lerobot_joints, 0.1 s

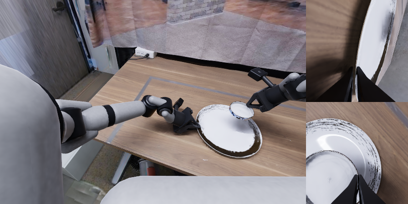R joints -31 90 -38 -122 68 40 -10, 465 -312 117, 41 24 -88, 50 -87 -1, 3. L joints -38 21 -66 -78 117 36 4, 432 -124 17, 0 -86 -52, 0 -52 86, 6. Torso joints 694. Base. Camera 64 60 544, 70 0 -72, 0 -100 0
{"right_j1.pos": -31.2, "right_j2.pos": 89.6, "right_j3.pos": -37.7, "right_j4.pos": -122.1, "right_j5.pos": 68.3, "right_j6.pos": 40.4, "right_j7.pos": -10.4, "right_grip.pos": 3, "left_j1.pos": -38.1, "left_j2.pos": 20.7, "left_j3.pos": -65.9, "left_j4.pos": -77.9, "left_j5.pos": 117.1, "left_j6.pos": 36.1, "left_j7.pos": 3.5, "left_grip.pos": 6, "t1.pos": 693.8, "forward.pos": 0.0, "left.pos": 0.0, "turn_left.pos": 0.0}

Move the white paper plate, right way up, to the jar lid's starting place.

{"right_j1.pos": -31.2, "right_j2.pos": 89.6, "right_j3.pos": -37.7, "right_j4.pos": -122.1, "right_j5.pos": 68.3, "right_j6.pos": 40.4, "right_j7.pos": -10.4, "right_grip.pos": 0, "left_j1.pos": -38.1, "left_j2.pos": 20.7, "left_j3.pos": -65.9, "left_j4.pos": -77.9, "left_j5.pos": 117.1, "left_j6.pos": 36.1, "left_j7.pos": 3.5, "left_grip.pos": 0, "t1.pos": 693.8, "forward.pos": 0.0, "left.pos": 0.0, "turn_left.pos": 0.0}
